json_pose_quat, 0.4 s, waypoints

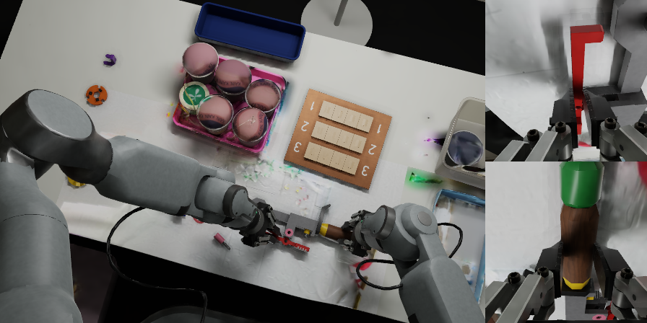R 327 -131 19, 0 27 -96, -100 5 1, 28. L 284 2 19, -6 -49 -87, 99 -10 -1, 8. Camera 142 42 1317, 22 6 -97, 26 -97 0
{"right": {"position": [0.327, -0.131, 0.019], "rotation": [0.094, -0.684, 0.717, 0.096], "gripper": 0.028}, "left": {"position": [0.284, 0.002, 0.019], "rotation": [0.167, 0.717, 0.649, -0.192], "gripper": 0.008}}

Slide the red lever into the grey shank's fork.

{"right": {"position": [0.332, -0.137, 0.019], "rotation": [0.095, -0.682, 0.720, 0.087], "gripper": 0.000}, "left": {"position": [0.292, 0.000, 0.019], "gripper": 0.000}}
